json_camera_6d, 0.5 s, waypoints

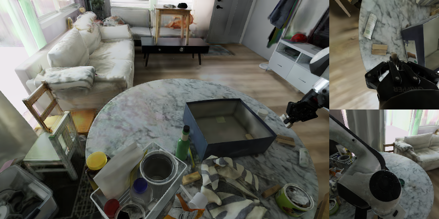R 563 57 738, -35 73 59, -92 -38 -9, 16. Camera 585, 5 -78 -63
{"arm": {"position": [0.563, 0.057, 0.738], "rotation": [-0.157, 0.574, -0.803, -0.922, -0.376, -0.089], "gripper": 0.016}}

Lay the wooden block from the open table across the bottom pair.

{"arm": {"position": [0.574, 0.106, 0.738], "rotation": [-0.310, 0.580, -0.754, -0.811, -0.575, -0.109], "gripper": 0.000}}
